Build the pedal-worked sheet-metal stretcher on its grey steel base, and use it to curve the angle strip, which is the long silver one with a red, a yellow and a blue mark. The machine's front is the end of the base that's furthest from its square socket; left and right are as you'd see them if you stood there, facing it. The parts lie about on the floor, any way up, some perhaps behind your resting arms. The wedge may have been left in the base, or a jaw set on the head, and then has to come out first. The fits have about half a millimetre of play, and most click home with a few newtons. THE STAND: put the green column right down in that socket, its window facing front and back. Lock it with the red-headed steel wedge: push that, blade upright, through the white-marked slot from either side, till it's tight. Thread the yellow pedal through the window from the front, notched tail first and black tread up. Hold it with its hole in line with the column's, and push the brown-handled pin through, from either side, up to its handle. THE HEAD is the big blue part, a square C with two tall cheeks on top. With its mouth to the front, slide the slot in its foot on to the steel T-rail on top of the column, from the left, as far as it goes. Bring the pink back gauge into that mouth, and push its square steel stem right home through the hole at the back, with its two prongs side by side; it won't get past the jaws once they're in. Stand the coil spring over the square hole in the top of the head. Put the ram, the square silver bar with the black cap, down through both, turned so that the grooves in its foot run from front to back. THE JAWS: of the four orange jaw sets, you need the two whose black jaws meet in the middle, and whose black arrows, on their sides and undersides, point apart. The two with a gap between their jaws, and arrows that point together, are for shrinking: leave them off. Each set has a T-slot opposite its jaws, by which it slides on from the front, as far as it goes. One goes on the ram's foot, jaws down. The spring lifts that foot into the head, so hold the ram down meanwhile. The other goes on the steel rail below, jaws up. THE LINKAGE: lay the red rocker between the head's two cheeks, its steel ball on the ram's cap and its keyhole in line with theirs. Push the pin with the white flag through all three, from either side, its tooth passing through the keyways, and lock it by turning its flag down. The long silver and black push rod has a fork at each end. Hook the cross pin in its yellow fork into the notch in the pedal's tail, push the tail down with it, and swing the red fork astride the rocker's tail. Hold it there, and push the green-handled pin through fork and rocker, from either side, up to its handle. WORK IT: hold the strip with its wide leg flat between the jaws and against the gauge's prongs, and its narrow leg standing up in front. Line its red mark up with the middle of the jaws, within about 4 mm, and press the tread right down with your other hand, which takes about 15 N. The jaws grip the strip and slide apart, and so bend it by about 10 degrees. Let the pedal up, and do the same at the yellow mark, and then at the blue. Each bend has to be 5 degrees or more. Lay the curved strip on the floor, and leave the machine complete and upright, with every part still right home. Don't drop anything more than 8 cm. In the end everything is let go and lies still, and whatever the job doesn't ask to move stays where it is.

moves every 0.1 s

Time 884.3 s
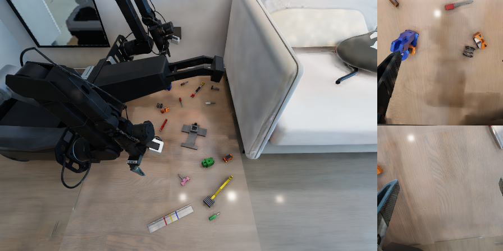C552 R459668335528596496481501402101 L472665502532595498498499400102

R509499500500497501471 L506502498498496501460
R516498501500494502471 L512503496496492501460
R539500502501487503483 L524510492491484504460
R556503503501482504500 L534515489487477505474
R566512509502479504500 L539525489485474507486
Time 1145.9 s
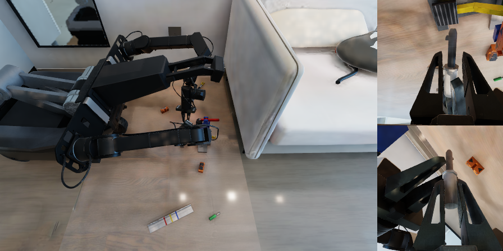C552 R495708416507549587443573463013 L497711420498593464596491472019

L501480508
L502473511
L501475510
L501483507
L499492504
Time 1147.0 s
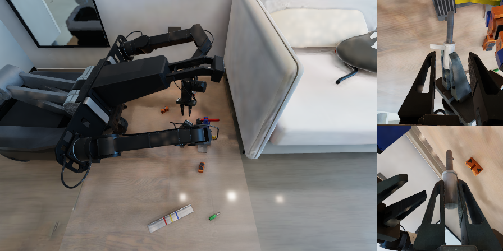C552 R495708415507549587446575462013 L497701424497593463596492472040

R509495474497493482490 L532500509494499499519
R512492464496490474490 L548497512491500498500
R512489458493488471490 L552485506488504493500
R511487458493487470490 L547475498486509490500
R509484460493486470490 L535466492485513489500
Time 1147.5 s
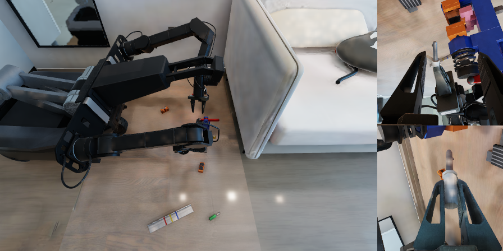C552 R500703399513553584495585447013 L515694424498584445591478464050

R505485460491486471490 L532461490485515487500
R503484465491485471490 L527464492486512487500
R502483469492484471490 L522469494488509489500
R505485477493484470490 L514480497493506493500
R508487482494484469490 L510486498495504496500
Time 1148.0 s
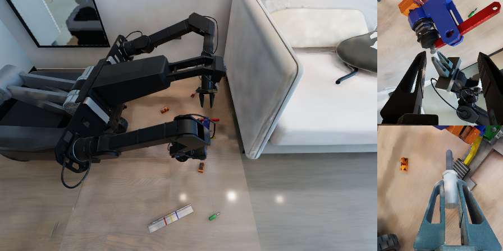C552 R502696384519556580553563443013 L525681421500572431578457455050

R511490489497485470490 L505493498497502498500
R514492494499486471490 L503497500
R517496500500486471490
R520497503501485470490
R521499505501486469490
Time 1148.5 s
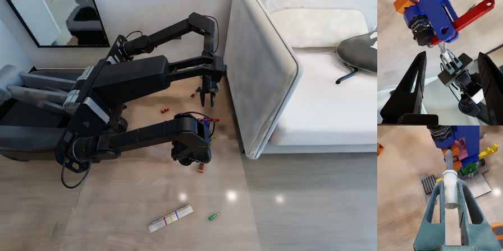C552 R509693383524546585590523462013 L525680421500571430577455455050

R520500506501487469490
R518500507501487468490
R517499507501487468490
R517499506501488467490
R516499505502489467490
